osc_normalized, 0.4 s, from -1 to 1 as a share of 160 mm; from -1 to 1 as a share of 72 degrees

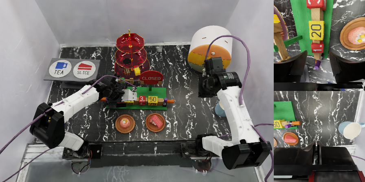R 220 -294 202, 45 -5 -89, -10 -99 0, 5. L 263 122 91, 23 -41 -88, -96 4 -27, 66. Camera -189 3 940, 51 1 -86, -1 -100 -2

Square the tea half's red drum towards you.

[0.000, 0.000, 0.000, 0.000, 0.000, 0.000, 0.91, 0.060, 0.004, -0.137, 0.000, 0.000, 0.000, -0.39]
